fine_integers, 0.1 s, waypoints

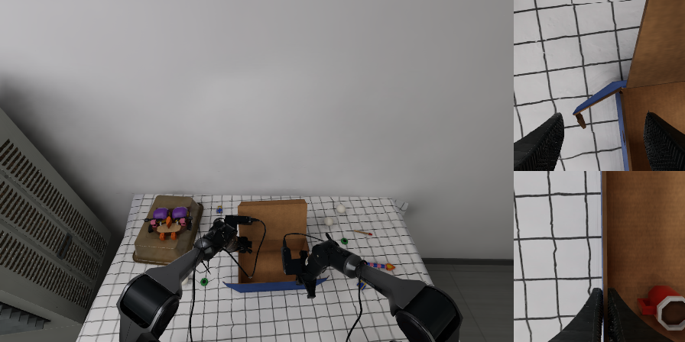R 223 -94 87, -2 21 -98, 100 7 0, 3. L 333 137 110, 28 -4 -96, -6 -100 2, 58. Camera -67 48 936, 69 1 -73, 1 -100 0
22276,-9412,8689,-20320,-21703,-2162,254,33293,13678,10965,30768,-872,4478,5813

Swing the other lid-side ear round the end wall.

22021,-9654,7694,-20337,-21746,-1996,0,34230,13141,10823,30089,-3834,5441,5913
